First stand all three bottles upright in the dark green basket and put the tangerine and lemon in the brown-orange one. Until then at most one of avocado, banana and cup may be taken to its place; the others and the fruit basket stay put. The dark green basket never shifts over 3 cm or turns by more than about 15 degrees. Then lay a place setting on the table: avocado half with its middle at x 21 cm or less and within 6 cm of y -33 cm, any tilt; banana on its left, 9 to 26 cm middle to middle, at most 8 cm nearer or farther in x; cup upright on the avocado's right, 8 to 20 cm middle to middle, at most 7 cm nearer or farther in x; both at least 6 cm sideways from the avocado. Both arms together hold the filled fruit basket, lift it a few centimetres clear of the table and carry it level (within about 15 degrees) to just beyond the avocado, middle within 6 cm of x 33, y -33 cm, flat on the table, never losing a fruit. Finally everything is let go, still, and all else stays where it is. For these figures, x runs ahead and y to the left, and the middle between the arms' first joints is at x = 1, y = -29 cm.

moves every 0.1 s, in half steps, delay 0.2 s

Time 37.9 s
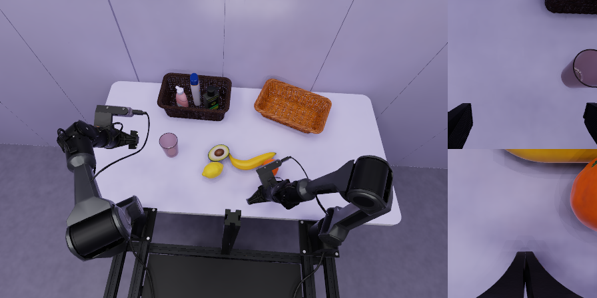C562 R542730331481591536589500546000 L424684360505588547600499491099

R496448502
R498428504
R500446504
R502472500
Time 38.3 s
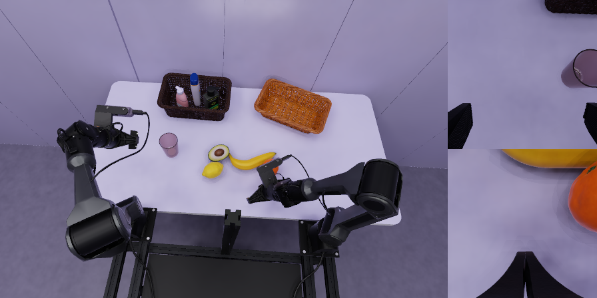C562 R541725331480591536589501546000 L424684360505588547600499491099

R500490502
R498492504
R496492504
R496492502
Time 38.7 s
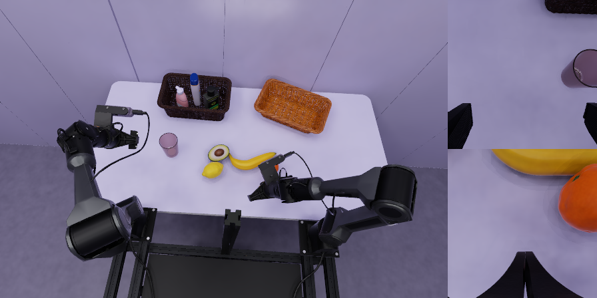C562 R542721331482592536589500545000 L424684360505588547600499491099

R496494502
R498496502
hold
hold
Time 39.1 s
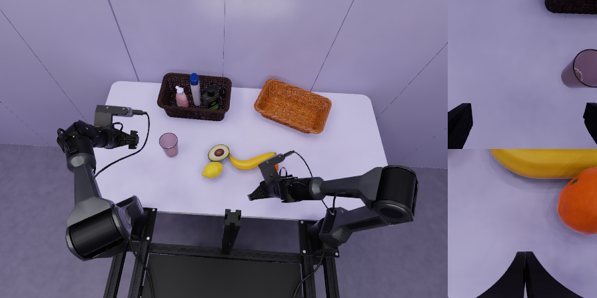C562 R542720331481591536589500545000 L424684360505588547600499491099

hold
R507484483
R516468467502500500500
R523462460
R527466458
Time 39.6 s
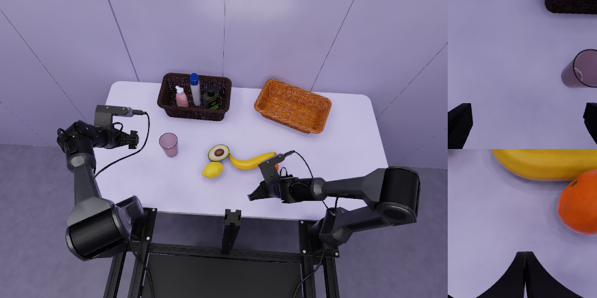C562 R542718330480591537589501546000 L424684360505588547600499491099

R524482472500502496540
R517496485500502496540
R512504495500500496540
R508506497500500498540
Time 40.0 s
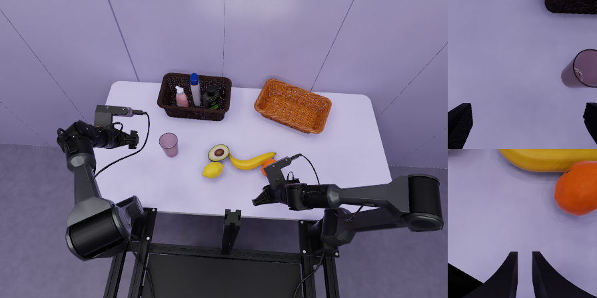C562 R544712325480590538589501545022 L424684360505588547600499491099

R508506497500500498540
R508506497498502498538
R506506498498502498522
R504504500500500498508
